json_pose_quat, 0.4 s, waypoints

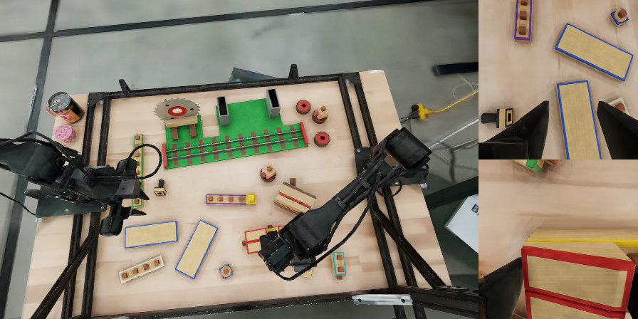R -201 -155 47, -1 -1 -100, -5 100 -1, 63. L -93 227 188, -19 -49 -85, -98 12 15, 36. Camera -261 -15 890, 36 -2 -93, -9 -100 -2
{"right": {"position": [-0.201, -0.155, 0.047], "rotation": [0.005, 0.023, -1.000, 0.004], "gripper": 0.063}, "left": {"position": [-0.093, 0.227, 0.188], "rotation": [0.244, 0.654, -0.706, 0.119], "gripper": 0.036}}

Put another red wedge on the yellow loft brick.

{"right": {"position": [-0.201, -0.154, 0.047], "rotation": [0.005, 0.023, -1.000, 0.003], "gripper": 0.028}, "left": {"position": [-0.093, 0.227, 0.189]}}
